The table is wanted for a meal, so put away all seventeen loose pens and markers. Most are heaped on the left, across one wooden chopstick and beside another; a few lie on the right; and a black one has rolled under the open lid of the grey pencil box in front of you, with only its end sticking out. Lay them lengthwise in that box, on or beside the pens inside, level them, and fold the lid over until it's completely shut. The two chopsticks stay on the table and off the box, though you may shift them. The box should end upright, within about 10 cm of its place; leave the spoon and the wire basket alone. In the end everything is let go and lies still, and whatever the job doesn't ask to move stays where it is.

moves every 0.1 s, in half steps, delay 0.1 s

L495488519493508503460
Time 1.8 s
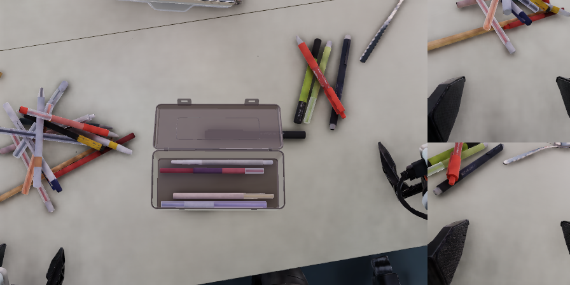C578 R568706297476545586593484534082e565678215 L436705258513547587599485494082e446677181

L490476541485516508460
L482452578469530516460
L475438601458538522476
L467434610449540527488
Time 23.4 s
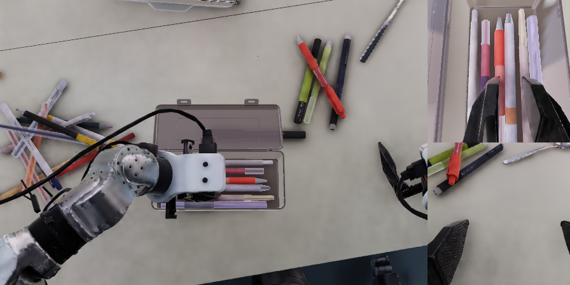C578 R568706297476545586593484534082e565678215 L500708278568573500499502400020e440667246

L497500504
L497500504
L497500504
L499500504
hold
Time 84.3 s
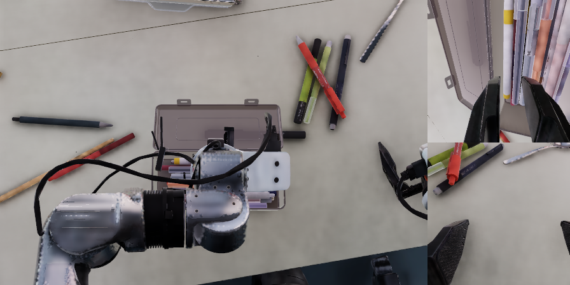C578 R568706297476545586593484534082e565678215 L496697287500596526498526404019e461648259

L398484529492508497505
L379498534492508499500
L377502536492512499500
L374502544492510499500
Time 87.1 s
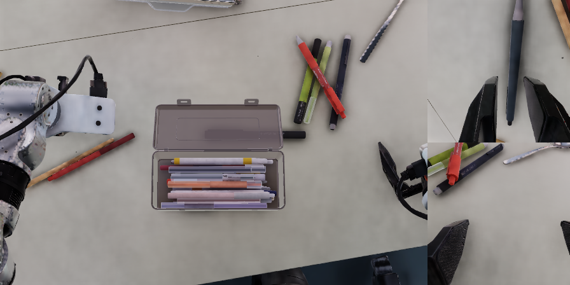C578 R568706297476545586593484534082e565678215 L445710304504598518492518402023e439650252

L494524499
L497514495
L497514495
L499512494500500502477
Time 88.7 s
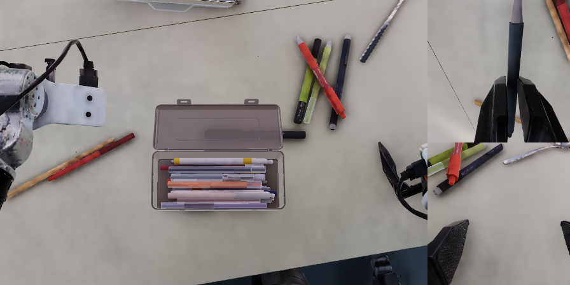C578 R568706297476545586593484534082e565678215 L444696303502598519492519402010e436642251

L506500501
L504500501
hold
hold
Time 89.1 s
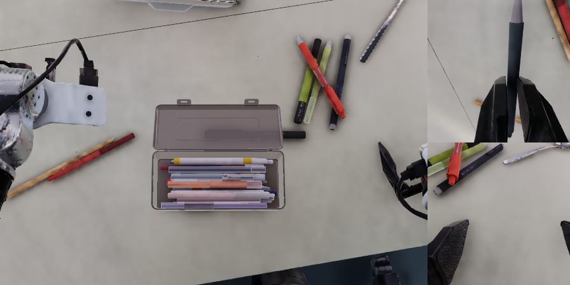C578 R568706297476545586593484534082e565678215 L444696304502598519492519402010e436642251

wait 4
L515494494
L528488490
L566488478502498500492
L596490470
L623494460506494499492
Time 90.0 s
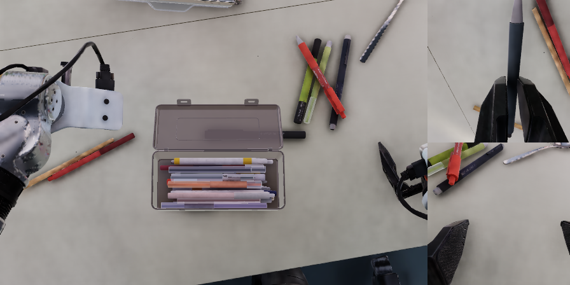C578 R568706297476545586593484534082e565678215 L454695300502598519493519402010e438641252

L638496454506494499492
L643496451506492499492
L641494453508492501492
L630494457508490501492
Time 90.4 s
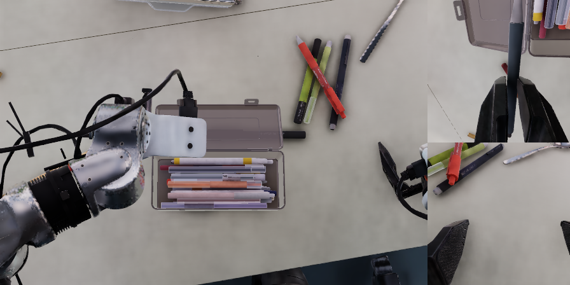C578 R568706297476545586593484534082e565678215 L481695291503598521493521402010e449642257

L623494460508488501492
L593514472508488501492
L567532484508488501492
L526542500506490501492
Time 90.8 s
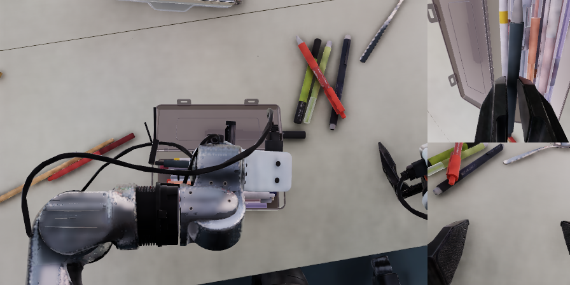C578 R568706297476545586593484534082e565678215 L501697283502597522494523403010e465646260

L509540509506494501492
L496526514506496501514
L499518508506500501510
L499508508504502501507
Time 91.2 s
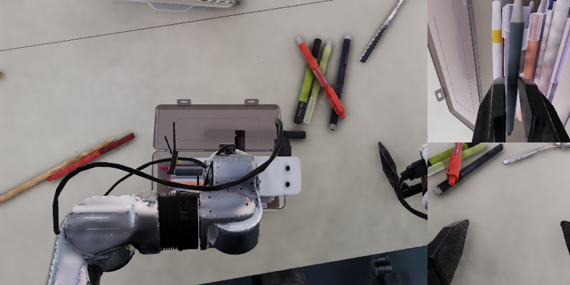C578 R568706297476545586593484534082e565678215 L503703283501597524498524403019e469652259

L501504506
L501502504
hold
hold
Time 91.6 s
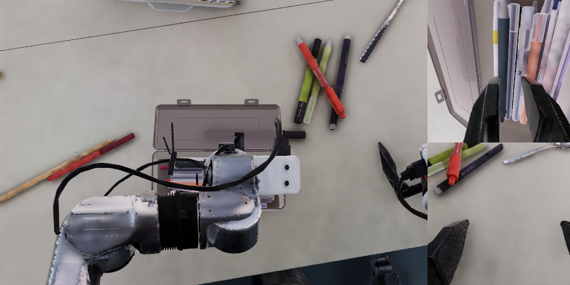C578 R568706297476545586593484534082e566678216 L503704284501597524498524403019e469652259

R473480516484490498460 L495484505
R447458532468482495460 L493468505502498500500
R403430552445468492460 L461454514495486495500
R378420558425460487474 L433450518487476490500
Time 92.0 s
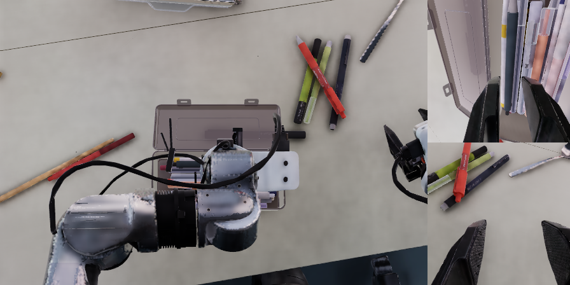C578 R562699303471554579589485543042e568673223 L502701285501597525499525403019e467650259

R392438542426464483487 L398466531480464483500
R426474519430474481500 L390484534479460477500
R470512497451488487500 L383502537480456473500
R503520494473498490500 L383512539482456473500
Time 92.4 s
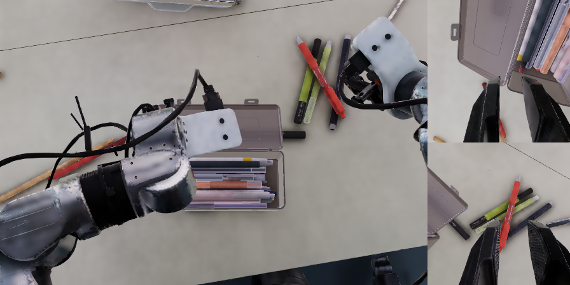C578 R541683314461580545574498567023e567656251 L479696292506599515529513405019e452646258

R513518492489504494500 L412528533487466478500
R508500503 L439542527491476482500
R505492507 L471530516496488489500
R503492507 L486508510501494494500
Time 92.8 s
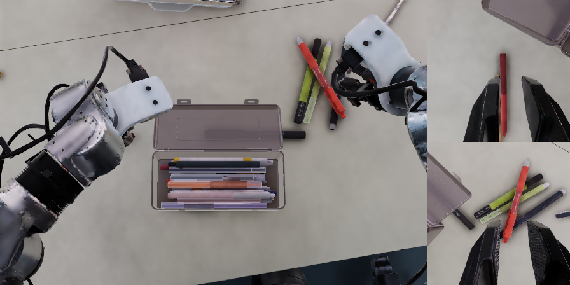C578 R543686312463584541575500567023e566653254 L465702297514599509547502412019e445649255

R501494504 L497498504
R501494504
R501494504
hold
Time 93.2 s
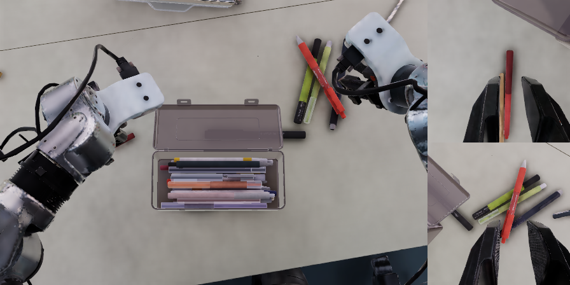C578 R543686313464583542575500566023e566653254 L465702297515598510547502412019e444649255

hold
hold
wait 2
L500524498
L503546496
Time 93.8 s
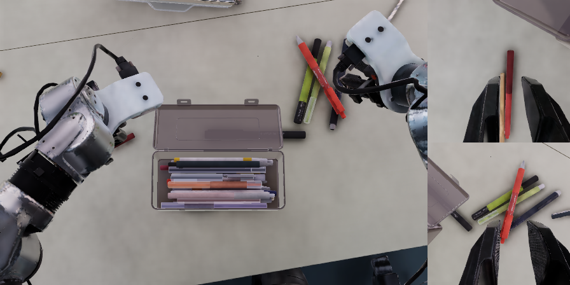C578 R543686313464583542575500566023e566653254 L465703297515598510547502412019e444651255

L502556498
L502552502
L497534506
L497518506
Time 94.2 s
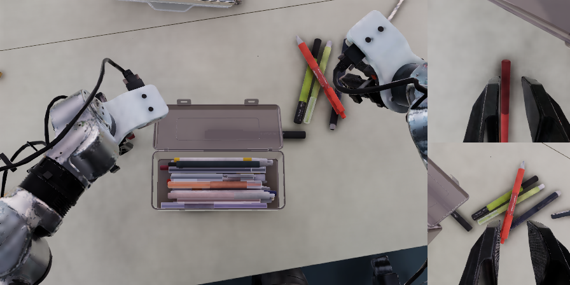C578 R543686313464583542575500566023e566653254 L466712296516598509547500412019e445655254

L497506504
L500504502
L500502500500502502481
L500500500500502502481
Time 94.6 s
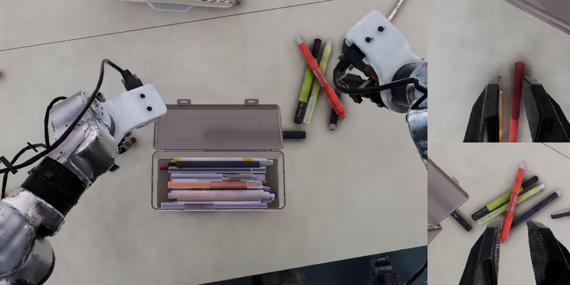C578 R543686313464583542575500566023e566653254 L466713297516598510547501412014e446656254

L500500500500502502493
L498500500500500502493
L498468500500500502493
L498434500
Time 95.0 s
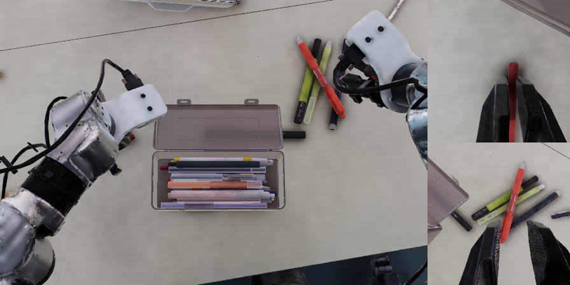C578 R543686313464583542575500566023e566653254 L465712297516598510547502412008e445654255

L500406498
L503398494
L501436492
L501476492
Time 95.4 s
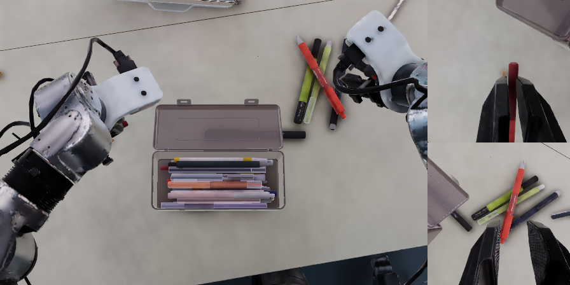C578 R543685313464583542575500566023e566653254 L465695298515598512547503412008e444646255

L501500494
hold
hold
hold
hold
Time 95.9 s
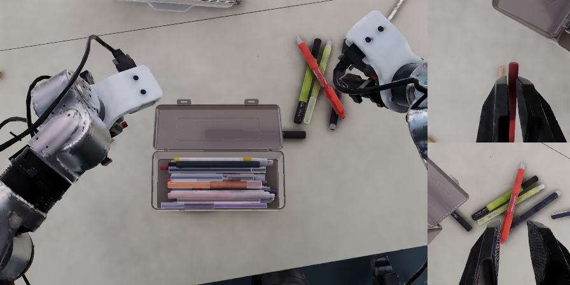C578 R543685313464583542575500566023e566653254 L465695297516598510547502412008e444645255

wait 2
L515500496502504502493
L529500492502508502493
L568500480503518505493
L597498472505526507493
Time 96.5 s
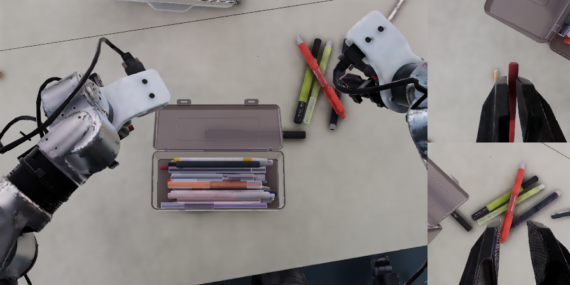C578 R543686313464583542575500566023e566653254 L470695295514599509543503410008e447645257

L622498466507532509493
L627496465509532509493
L629498463509532507493
L625498464511530508493
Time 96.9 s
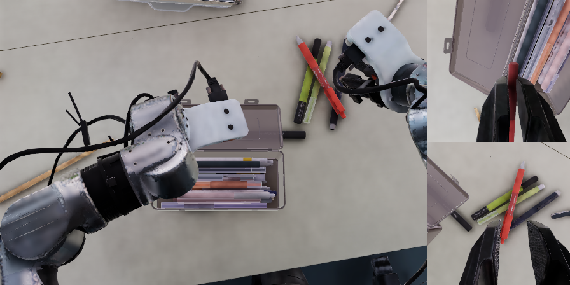C578 R543686313464583542575500566023e566653254 L495695288511599509520507402008e461646259

L607518474511526508493
L588536483511520506493
L551550496507510505493
L526554502504504503493
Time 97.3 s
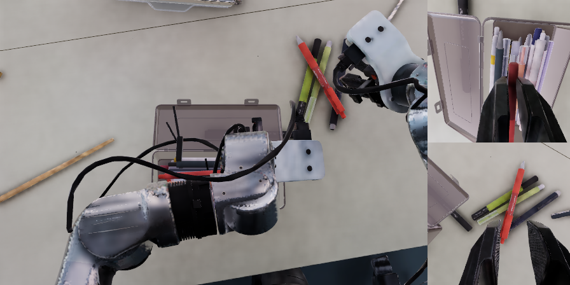C578 R543686313464583542575500566023e566653254 L513698282510599512504511401008e474648259

L503540509504500501514
L499526506504500501511
L499512504504502501507
L500506502
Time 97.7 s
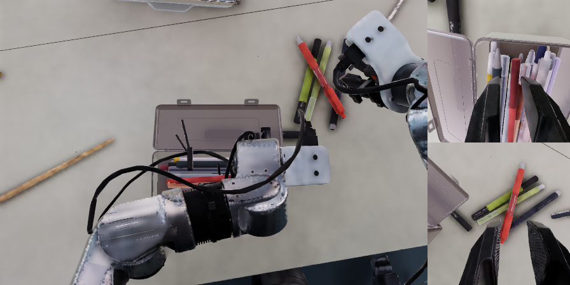C578 R543686313464583542575500566023e566653254 L514704283509599513504513401018e478652257

L500506502
L500506502
L498504500
L498504500
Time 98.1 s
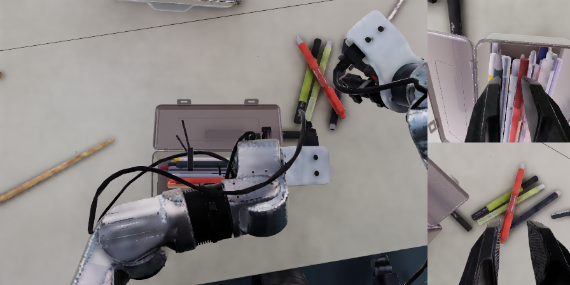C578 R543686313464583542575500566023e566653254 L514705283509599514504513401018e478652257

hold
hold
hold
hold
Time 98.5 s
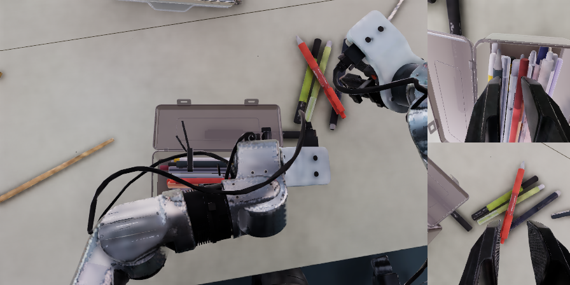C578 R543686313464583542575500566023e566653254 L514705283510599514504514401018e477652257

hold
hold
R490524513496514497500 L498478500
R482548524493530495500 L498454500
R481574532489542492500 L471420494498490490500
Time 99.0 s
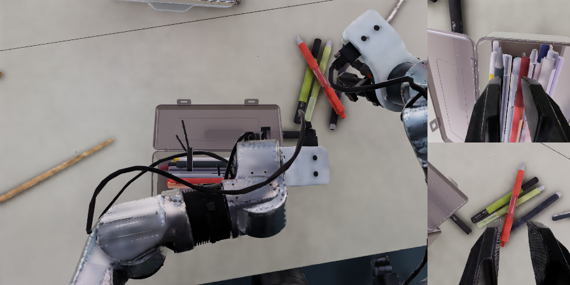C578 R540689315467584542579500562023e562655256 L513702284508598516503516401018e474650258

R489584533487546490500 L446400486493482481500
R499556522491530493500 L397414474495466465540
R509524509497516493500 L372434462497460453540
R510504503501504496500 L357464442497458443540
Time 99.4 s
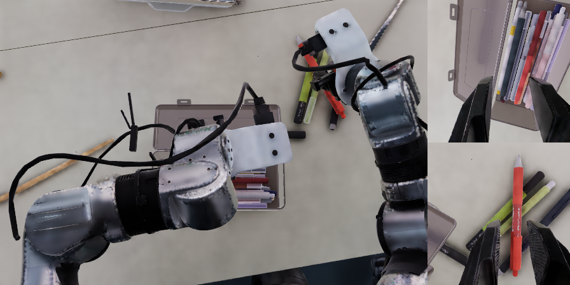C578 R538700318478588542589500546023e554661260 L498689285518596520523515404042e458644257

L353476443503458440531
R496502497 L369478460517460444518
L376472477526460447506
L416470493528474460500
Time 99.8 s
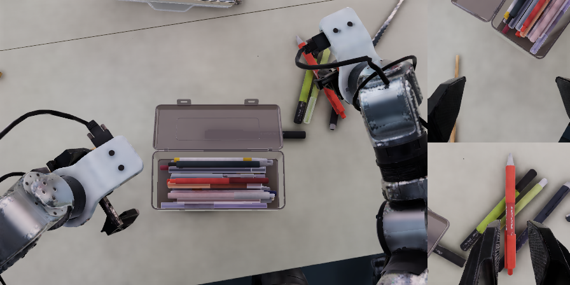C578 R539700319479588543589499545023e554661260 L461689274538587532563501422081e423646233

L450464509529486470500
L489466517523498481500
L498476514514498490500
L506482511507500493500
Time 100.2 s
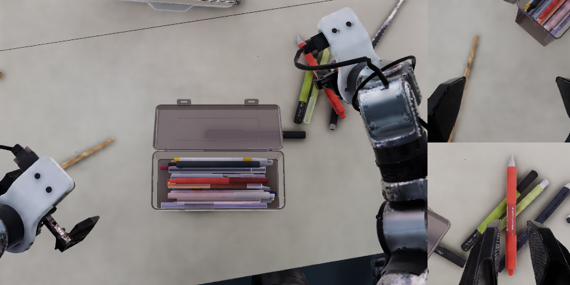C578 R539700318479588543589499545023e554661260 L455686275546578543567502426081e418641216

L501490506
L499492504
L499492504
L500494502
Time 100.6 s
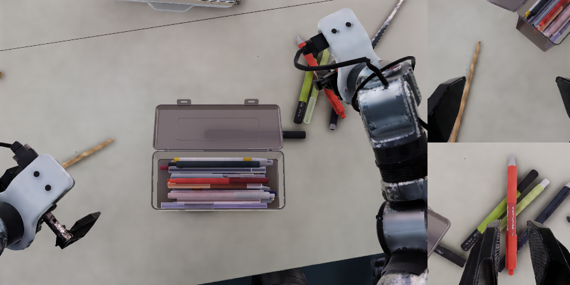C578 R539700318479588543589499545023e554661260 L455685275546577544567502426081e418641216

hold
hold
hold
hold
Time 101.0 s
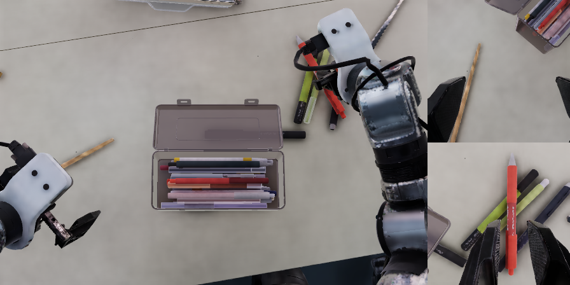C578 R539700318479588543589499545023e554662260 L455685275547576545568502426081e418641216

R500524500
R500548500
R501556504
R505550507
R505532507
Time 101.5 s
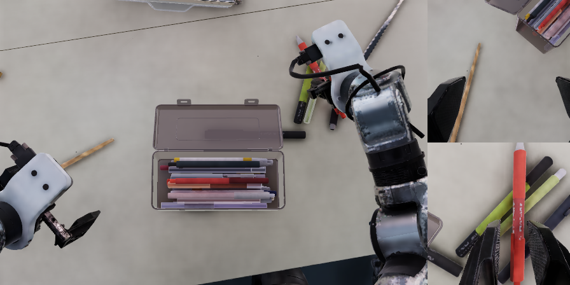C578 R538710317478588541589500546023e553664259 L455685275547576545568502426081e418641216

R505516507
R505504505
R506502503
R506498503500502498476
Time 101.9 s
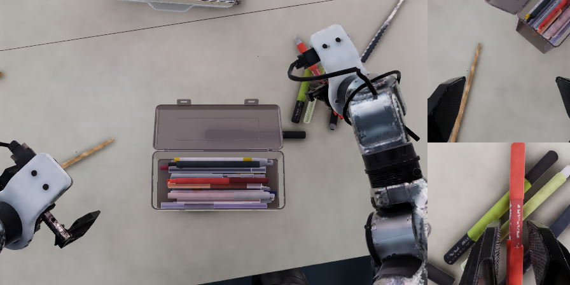C578 R538711318478588542589500546023e552666259 L455685275547576545568502426081e418641216

R506496503500502498476
R506500499500502500488
R504498501500502500488
R504470501500502500488
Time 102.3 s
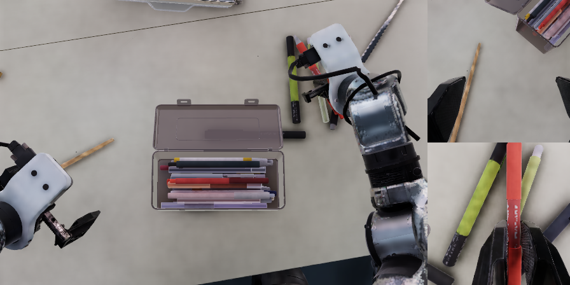C578 R538711318479588543589499546012e552665259 L455685275547576545568502426081e418641216

R504442501
R498412502
R493402503
R494438499
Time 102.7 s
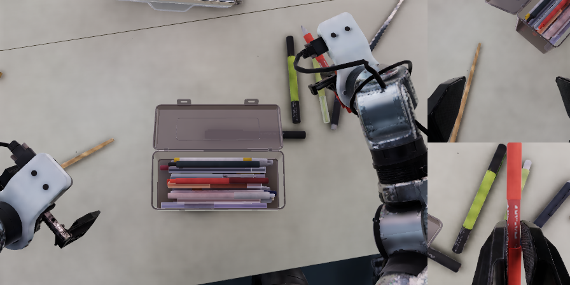C578 R540699319480588544590498544012e554661260 L455685275547576545568502426081e418641216

R497474495
R496496497
R498494502
R500496502
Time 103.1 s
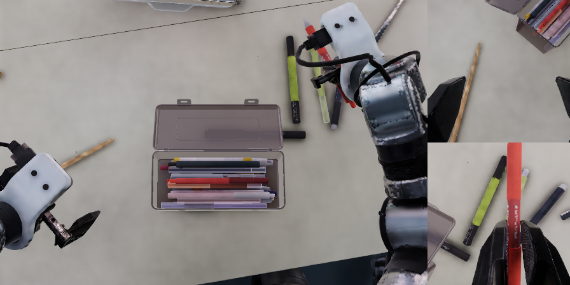C578 R539696318480588543589499545012e554659261 L455685275547576545568502426081e418641216

R500496502
R500494502
R500496502
R498496502
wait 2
